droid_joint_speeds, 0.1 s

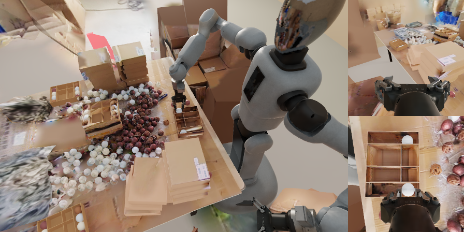R joints 3 21 -71 107 14 -32 -51, 351 -276 43, 2 19 -98, 100 -2 1, 37. L joints 143 -53 -114 -122 -52 35 51, 297 462 334, 75 -29 -59, -37 -93 -2, 102. Camera 528 584 1138, -10 -60 -80, -99 17 -1

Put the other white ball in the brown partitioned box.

[-0.05, 0.00, 0.00, -0.03, 0.03, 0.08, 0.06, 0.52, 0.00, 0.00, 0.00, 0.00, 0.00, 0.00, 0.00, 0.00]
